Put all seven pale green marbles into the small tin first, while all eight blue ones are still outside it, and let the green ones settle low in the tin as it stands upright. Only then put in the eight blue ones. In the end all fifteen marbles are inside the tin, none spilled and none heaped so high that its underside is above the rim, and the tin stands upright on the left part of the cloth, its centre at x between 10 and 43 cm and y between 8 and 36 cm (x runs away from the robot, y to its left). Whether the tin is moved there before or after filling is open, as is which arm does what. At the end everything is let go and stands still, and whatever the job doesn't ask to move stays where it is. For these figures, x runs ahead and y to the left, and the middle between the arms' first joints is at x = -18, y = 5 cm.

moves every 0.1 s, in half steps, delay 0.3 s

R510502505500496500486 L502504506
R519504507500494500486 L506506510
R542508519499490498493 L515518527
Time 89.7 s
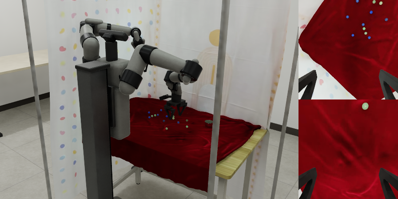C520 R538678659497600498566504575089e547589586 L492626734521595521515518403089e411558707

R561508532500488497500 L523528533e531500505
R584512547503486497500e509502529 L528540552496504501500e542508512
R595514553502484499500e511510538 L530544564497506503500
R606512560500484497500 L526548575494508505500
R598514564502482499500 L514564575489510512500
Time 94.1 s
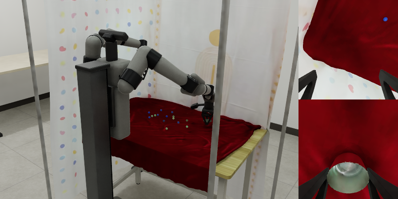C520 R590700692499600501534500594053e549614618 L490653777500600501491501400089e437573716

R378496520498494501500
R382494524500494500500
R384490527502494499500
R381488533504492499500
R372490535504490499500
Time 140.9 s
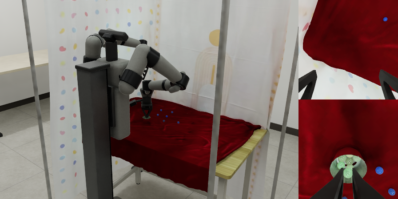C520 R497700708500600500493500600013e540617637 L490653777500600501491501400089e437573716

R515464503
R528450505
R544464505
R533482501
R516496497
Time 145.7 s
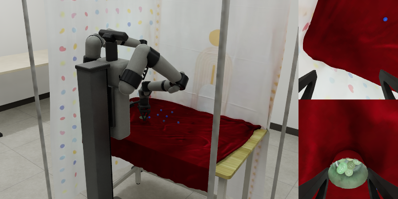C520 R493701708499600500484500599053e539617638 L490653777500600501491501400089e437573716

R498506501
R501504502500500500518
R500504500500500500518
R498502501500500500513
hold
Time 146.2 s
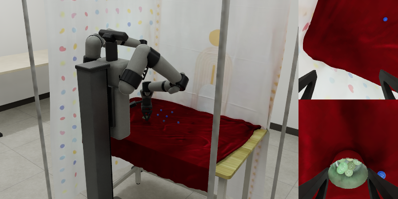C520 R496702708500600500492500600055e539618637 L490653777500600501491501400089e437573716

hold
hold
hold
R501488502
R501474502
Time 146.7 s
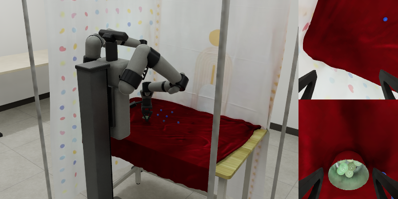C520 R496702708500600500492500600070e539618637 L490653777500600501491501400089e437573716

R503460500
R504448499
R523456499
R536466499
R539482496496502498461
R533492496497502500461
R519496497497500500474
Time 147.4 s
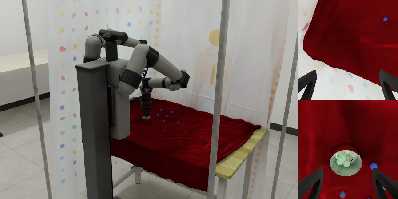C520 R496694709499600502491498600070e540614637 L490653777500600501491501400089e437573716

R510496497499500498495
R503496497
R504496499
R506494500
R504494499
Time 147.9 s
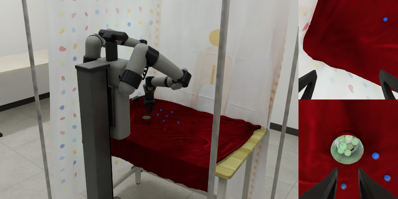C520 R501693709500600501491499600030e542612635 L490653777500600501491501400089e437573716

R505498496
R505500496
hold
hold
hold
R494502500498500501540
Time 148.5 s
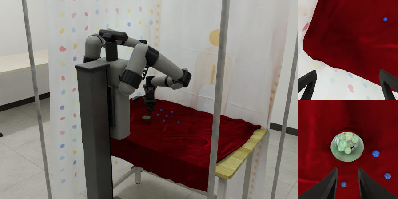C520 R502693709500600501492499600030e542612634 L490653777500600501491501400089e437573716

R489502499498500501540
R475510498500500500533
R461518497500500500513
R463532497501498502505
R476542502
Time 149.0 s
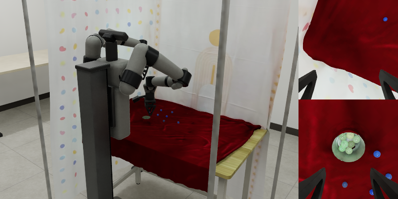C520 R501693709500600500492500600067e542612635 L490653777500600501491501400089e437573716

R491544502
R494536502
R491522505
R490514506
R490510503503498500471
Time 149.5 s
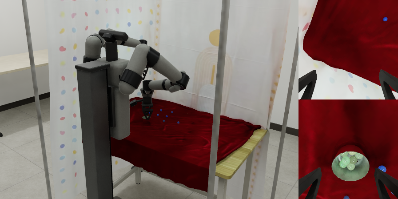C520 R497700708500600499493501600076e540616637 L490653777500600501491501400089e437573716

R491506502501498502471
R491504505501500502483
R493504504501500502494
R494504502501500502494
R494504502501500502494
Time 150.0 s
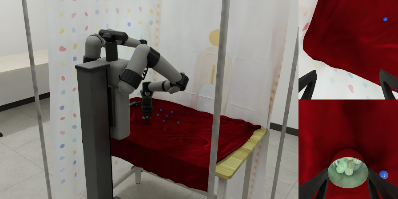C520 R497702708501600499492501600053e539618637 L490653777500600501491501400089e437573716

R494498502501500502504
R496490501
R500486506501480502500
R509486511502460499500
R502490506500510497500
R502494499500574494500
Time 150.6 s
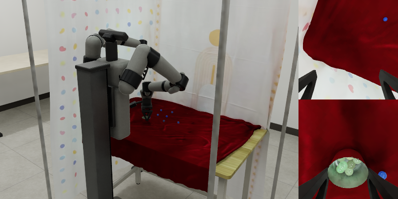C520 R496702708499600499490501599053e539618637 L490653777500600501491501400089e437573716

R495496488500516500500
R482496481498430507500
R513496497500482500500
R538496520500568494500
R503494516502522499500
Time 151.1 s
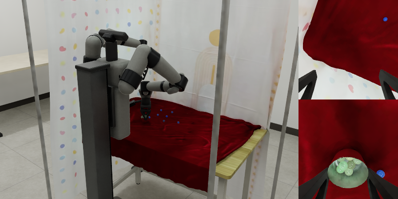C520 R491701706496600499479500598053e538619638 L490653777500600501491501400089e437573716

R459500495498440504500
R485504489499464498500
R522500505502520496500
R524504506502524496500
R504506502500506500500
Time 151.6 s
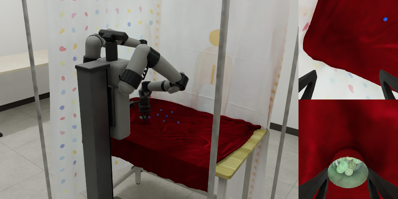C520 R492702707498600499481501598053e539618638 L490653777500600501491501400089e437573716

R500506500
R501506502
R501502502503500500518
R501502502503500500518
R500502500500500500513
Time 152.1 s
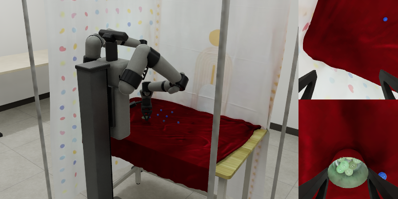C520 R496702708500600500492500600053e539618638 L490653777500600501491501400089e437573716

hold
hold
hold
hold
R500486500
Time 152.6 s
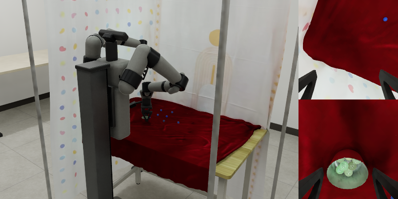C520 R496702708500600500493500600070e539618637 L490653777500600501491501400089e437573716

R500474500
R501458502
R506450500
R520456502
R534464506
R538480502499502498461
R531490500499500498461
R516496500500500500474
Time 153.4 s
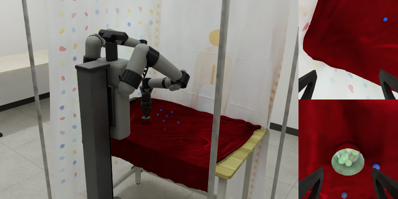C520 R496695708500600501491499600070e540614637 L490653777500600501491501400089e437573716

R508494501500500500495
R504494502
R504496502
R504494502
R503494503
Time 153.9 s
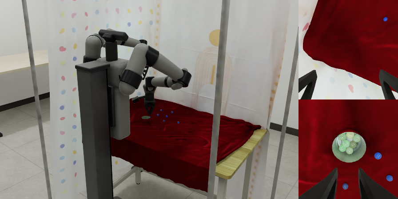C520 R501693708500600500492500600029e542612634 L490653777500600501491501400089e437573716

R503496503
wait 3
R501506507
R500514516
R499516545
R494512570
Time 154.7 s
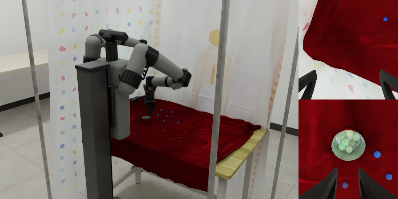C520 R501693709500600501492499600030e542612635 L490653777500600501491501400089e437573716

R486518567
R483528551
R488532523
R490532503
R494518500
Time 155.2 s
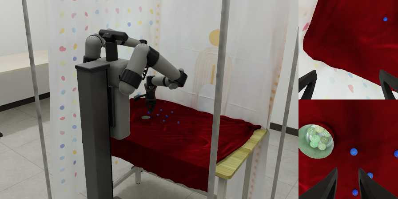C520 R503695722500600501492499600030e537615642 L490653777500600501491501400089e437573716

R496510501
R496504501
R496504501
R496504501
R496504501
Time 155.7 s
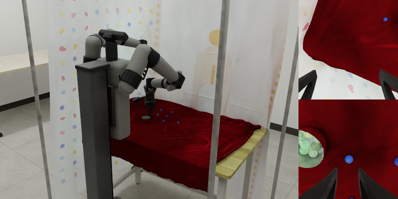C520 R502699723500600500492500600030e535618645 L490653777500600501491501400089e437573716

R496504501
R497502500
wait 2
R500510500500502500494
R497520500500502500494
R497526500
R496526498
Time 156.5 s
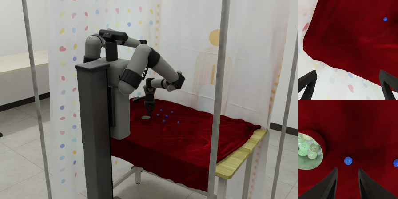C520 R501700723500600500492500600029e535619645 L490653777500600501491501400089e437573716

R496522498
R496518498
R497512500
R497508500
R497504500500498500485
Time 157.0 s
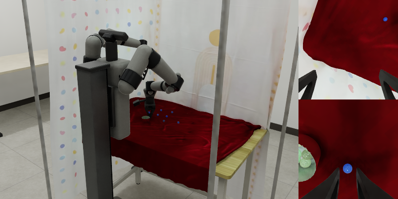C520 R501705723500600500493500600023e533621645 L490653777500600501491501400089e437573716

R497502500500498500485
R497502500500498500493
hold
hold
hold
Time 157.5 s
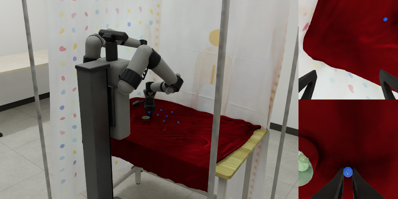C520 R501706724500600500493499600012e533622645 L490653777500600501491501400089e437573716

R500484497
R500468497
R489440481
R485420463
R472448440
R466486426
R476512441
R488516468
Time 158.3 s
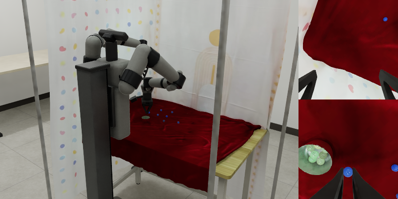C520 R496696720499600503491497600012e536617643 L490653777500600501491501400089e437573716

R500506494
R505500496
R507500499
R506500500
R503498500
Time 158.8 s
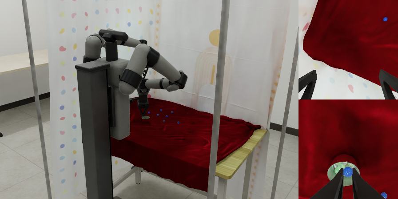C520 R491697709499600500491500600012e538616640 L490653777500600501491501400089e437573716

hold
R503500500
R503500500
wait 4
R502504499
R502510496
R502510496500500500506
R500508497500500500506
R509492498500500500505
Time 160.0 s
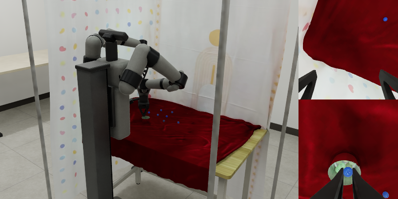C520 R492697709500600500492500600012e538616640 L490653777500600501491501400089e437573716

R516478497
R560478496499500498507
R600482504499500498507
R633490503
R645502495
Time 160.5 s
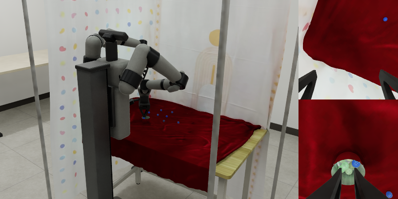C520 R493697708499600501491499600018e540616637 L490653777500600501491501400089e437573716

R614514495
R582522498
R536524499
R507522499
R496514501
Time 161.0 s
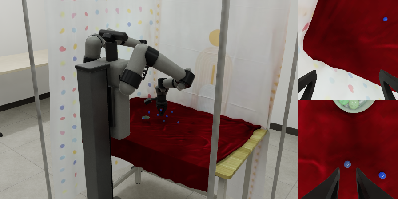C520 R522697708501600500493500600023e545611628 L490653777500600501491501400089e437573716

R495506504
R495500504
R495500504
hold
R496500501
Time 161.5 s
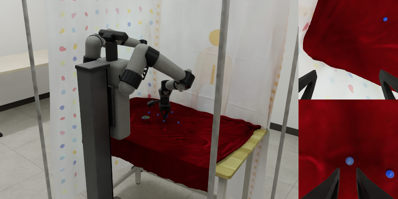C520 R525700708500600500493500600023e545612628 L490653777500600501491501400089e437573716

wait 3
R498510501
R500518503
R500526500
R499526498
R497522500
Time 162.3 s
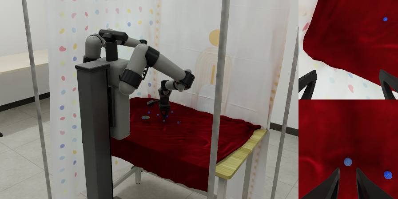C520 R525701709500600500492500600023e545612628 L490653777500600501491501400089e437573716

R497516500
R497512500
R499508498
R499504498500500500486
R502502499500500500486
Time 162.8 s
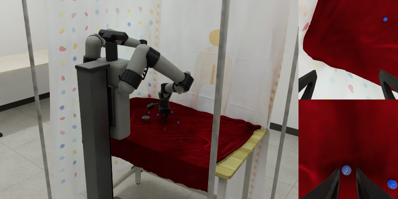C520 R525705709500600500492500600023e544615629 L490653777500600501491501400089e437573716

R502502499500500500492
hold
hold
hold
R502486499
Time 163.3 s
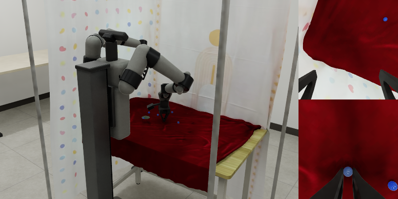C520 R524706709500600500492500600012e544615629 L490653777500600501491501400089e437573716

R500472500
R479446497
R459426492
R422444488
R395474481
R393498478
R398500484
R440506491
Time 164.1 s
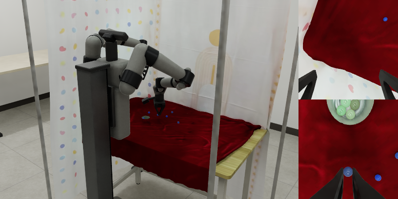C520 R514695708501600502493498600012e545611629 L490653777500600501491501400089e437573716

R466510494
R486510493
R493504495
hold
hold
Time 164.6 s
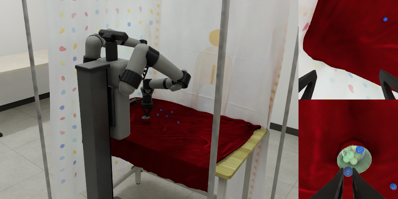C520 R496697706500600501492499600012e541614635 L490653777500600501491501400089e437573716

hold
hold
hold
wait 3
R499506498
R499514498
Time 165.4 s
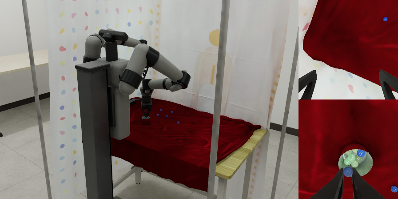C520 R496697705500600501492499600012e541615635 L490653777500600501491501400089e437573716

R500514497500500500507
R499510498500500500507
R502490506501500502506
R508476512
R534476550500500500507
R558480584500500500507
R580490610
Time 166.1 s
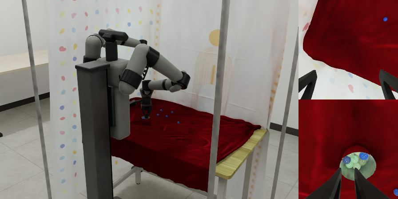C520 R496698705500600500492500600018e540615636 L490653777500600501491501400089e437573716

R570496608
R550510586
R530522564
R506532526
R491530508
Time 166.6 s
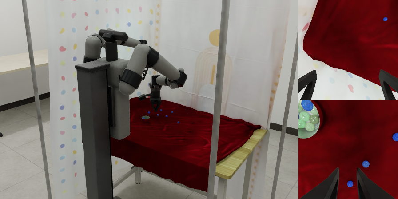C520 R513695727501600501493499600025e537615643 L490653777500600501491501400089e437573716

R493514504
R497504505
R498502504
R498500504
R498500504
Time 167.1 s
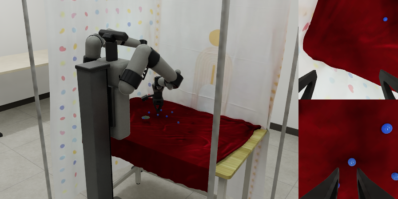C520 R515700732500600499493501600025e533618648 L490653777500600501491501400089e437573716

R498500504
hold
hold
hold
R503510503
R502520506
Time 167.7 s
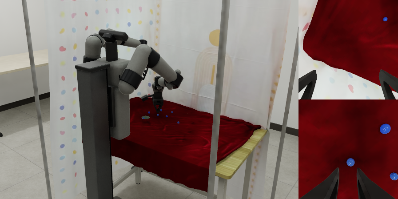C520 R515700733500600500492500600025e533618649 L490653777500600501491501400089e437573716

R501528504
R498524504
R497518505
R498514504
R500508503
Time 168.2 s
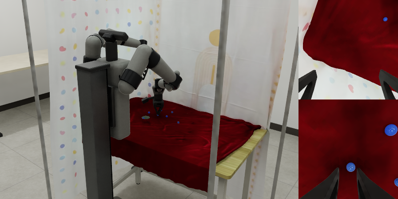C520 R515704733500600499492501600025e531619649 L490653777500600501491501400089e437573716

R500506503
R501502504502500499485
R500500503500500500485
R498498501500500500491
hold
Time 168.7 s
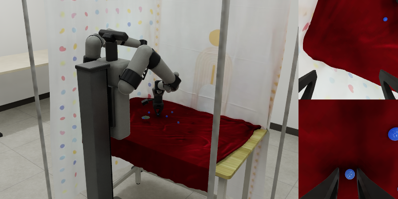C520 R515707733500600500492500600022e530621650 L490653777500600501491501400089e437573716

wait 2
R500484500
R500468500
R487446482
R482428460
R461450426
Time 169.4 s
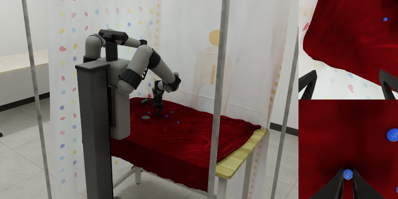C520 R514706734499600500491500600012e531621649 L490653777500600501491501400089e437573716

R446482402
R448504405
R457508421
R475508455
R489512475
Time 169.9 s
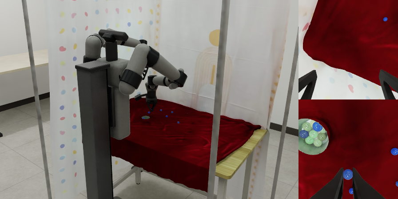C520 R502695719500600501490499600012e538615642 L490653777500600501491501400089e437573716

R497510490
R500506494
R503502497
R504500499
R504500499
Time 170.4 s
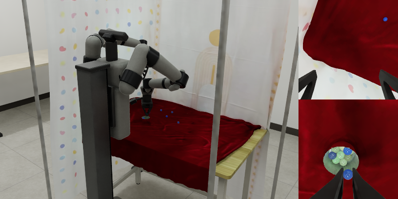C520 R497697711500600500491500600012e539615639 L490653777500600501491501400089e437573716

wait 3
R500506500
R499510498
R497510497500500500508
R497506500500500500508
R499490508500500500506
R500476516
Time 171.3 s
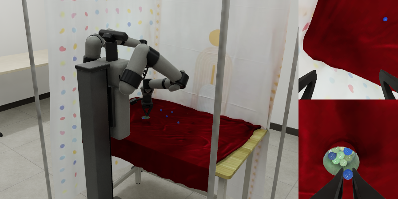C520 R497698711500600500491500600013e539616638 L490653777500600501491501400089e437573716

R505478559498500501507
R510480604500500500507
R509488631500500500505
R497496626
R492510601
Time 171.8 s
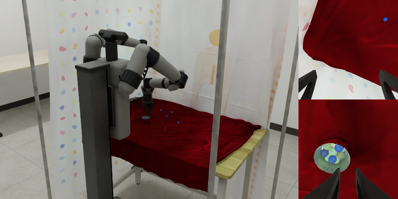C520 R499696718500600501493499600023e537616642 L490653777500600501491501400089e437573716

R487520574
R483526533
R484526509
R490512501
R494506502
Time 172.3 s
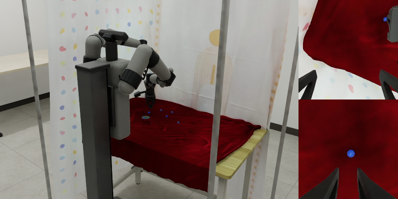C520 R502697743501600501493499600026e523618658 L490653777500600501491501400089e437573716

R494500502
R494498502
R496498501
R496500501
R496500501
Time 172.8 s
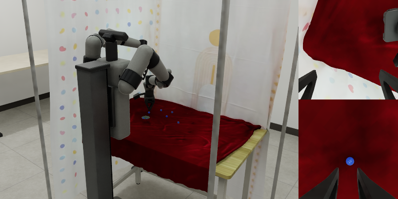C520 R501700743500600500493500600026e521619659 L490653777500600501491501400089e437573716

hold
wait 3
R501508502
R500518503
R500524503
R496524501
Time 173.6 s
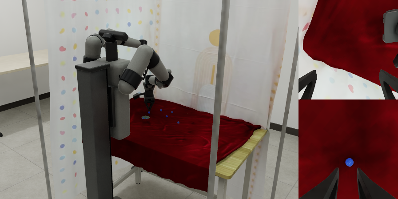C520 R500700744500600500492500600026e520619660 L490653777500600501491501400089e437573716

R497518503
R497516503
R498510501
R497506500
R498502501500498500483
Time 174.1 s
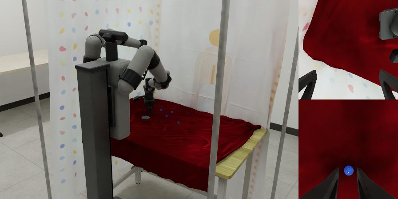C520 R500706744500600500492500600026e518621661 L490653777500600501491501400089e437573716

R500500500500498500484
R501498502502500499492
hold
hold
hold
